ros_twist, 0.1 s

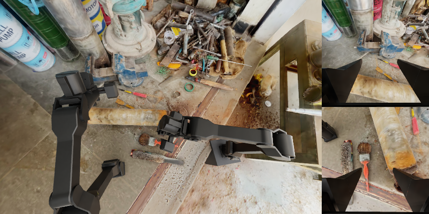R 145 36 120, 19 39 -90, 90 -44 0, 76. L 355 305 280, 77 0 -64, 0 -100 1, 86. Camera 37 90 766, 35 -8 -93, -15 -99 3

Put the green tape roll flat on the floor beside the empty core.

right_twist: {linear: {x: 0.059, y: -0.033, z: 0.107}, angular: {x: -0.03, y: 0.02, z: -0.20}}
right_gripper: {position: 0.077}
left_twist: {linear: {x: 0.000, y: 0.000, z: 0.000}, angular: {x: 0.00, y: 0.00, z: 0.00}}
left_gripper: {position: 0.086}
